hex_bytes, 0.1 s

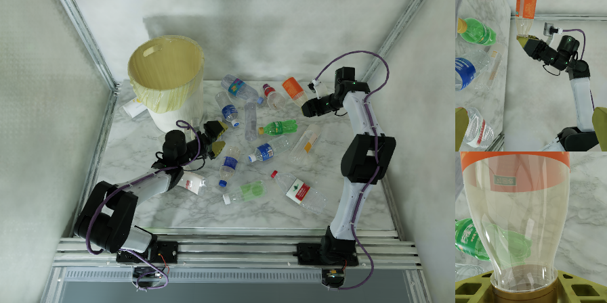R 327 822 633, -41 84 36, 85 21 48, 38. L -5 747 463, 84 11 54, 8 -99 7, 89. Camera 953, 1 88 48, 100 -1 0

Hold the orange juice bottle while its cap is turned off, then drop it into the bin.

78F6B48199177EE89AFFF8008008008008008000C4
